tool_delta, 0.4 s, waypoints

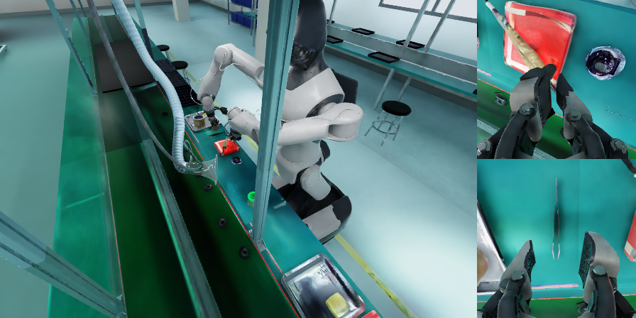R -166 914 1302, 19 98 8, 41 0 -91, 50. L -17 839 1070, -5 90 42, 60 37 -71, 0. Camera 985, 0 69 73, 100 0 0

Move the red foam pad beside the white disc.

R506502487500500500501 L496502498499499501500
